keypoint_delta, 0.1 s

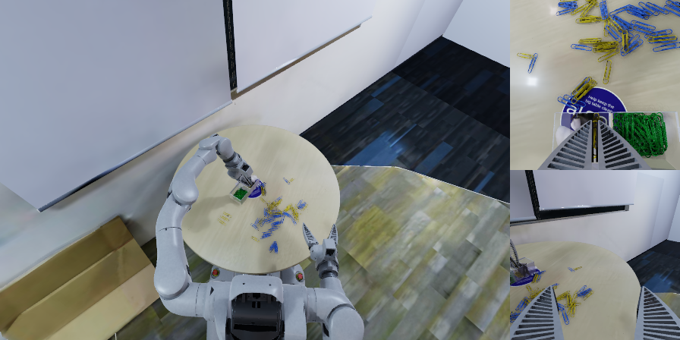R 276 1152 495, 3 34 94, 100 1 -4, 119. L -28 1260 774, 35 94 -1, -57 20 -79, 4. Camera 1317, 0 83 56, 100 0 0

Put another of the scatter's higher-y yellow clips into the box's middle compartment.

L502498500497501496502499503
